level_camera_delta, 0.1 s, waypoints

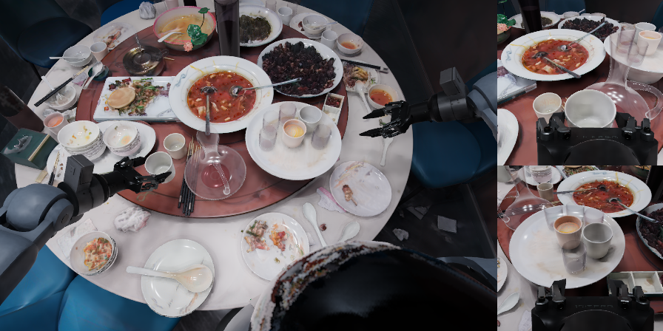R 335 641 497, -67 70 25, 35 1 94, 63. L -243 660 373, 49 59 64, 80 0 -60, 73. Camera 886, 0 87 49, 100 0 0

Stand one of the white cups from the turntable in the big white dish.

R560489500500505500501 L588469463500499501483
